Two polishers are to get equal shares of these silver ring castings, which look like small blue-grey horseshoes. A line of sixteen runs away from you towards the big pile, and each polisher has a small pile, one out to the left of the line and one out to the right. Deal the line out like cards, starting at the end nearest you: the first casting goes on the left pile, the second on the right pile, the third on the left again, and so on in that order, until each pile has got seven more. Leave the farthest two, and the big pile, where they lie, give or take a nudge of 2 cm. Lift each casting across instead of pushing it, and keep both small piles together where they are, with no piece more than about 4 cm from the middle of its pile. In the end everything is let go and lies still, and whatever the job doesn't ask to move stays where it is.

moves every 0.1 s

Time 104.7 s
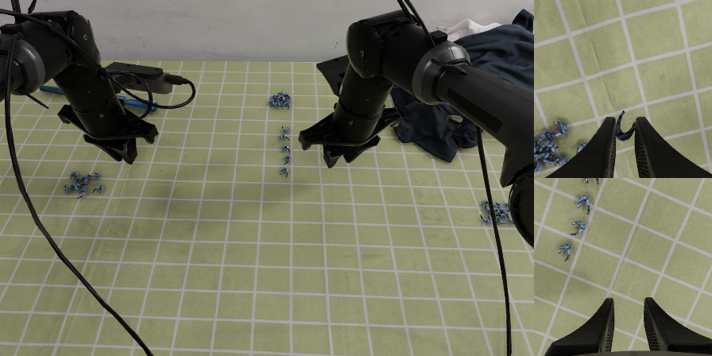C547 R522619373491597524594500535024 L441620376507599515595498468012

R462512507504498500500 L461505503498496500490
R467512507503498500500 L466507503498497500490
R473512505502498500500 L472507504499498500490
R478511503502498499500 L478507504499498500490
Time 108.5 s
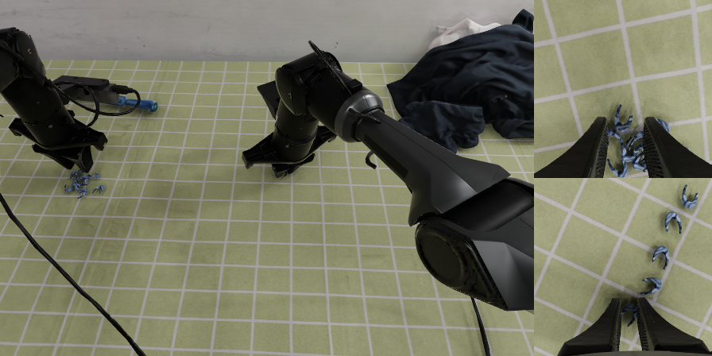C547 R503630378489594531592498540013 L421627379505599514597498475023

R501503497498500500487 L501502496
R501503497498500500487 L501502497
R501503497 L500501497
R501486497500500500490 L500490498
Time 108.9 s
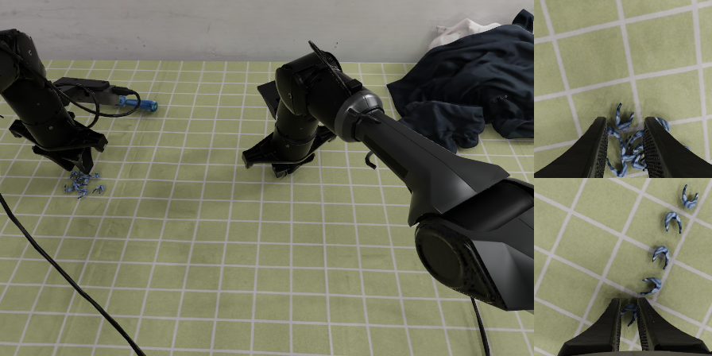C547 R503630378489594531592498540013 L421628378505599513597498475023

R501469497502501501490 L500478498501500500500
R501470498503501502490 L500479500
R499474501504500502490 L500483502
R498483504504500502490 L499488504
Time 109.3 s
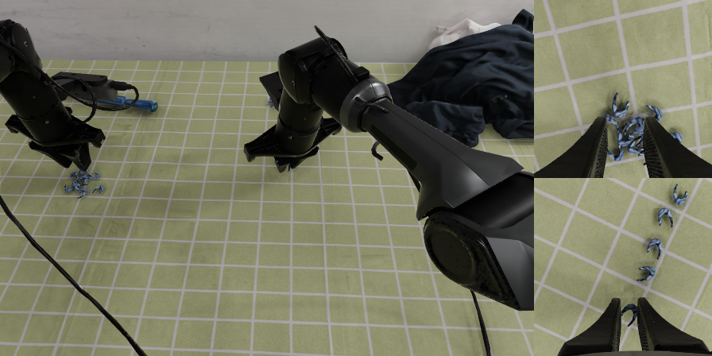C547 R504625377489595530592498539013 L422625377506599512597498475023

R497489504503500502490 L499491503
R497490504503500502490 L499492503
R497490504503500502490 L499492503
R497491504503500501490 L499493503
R498492503 L499494502
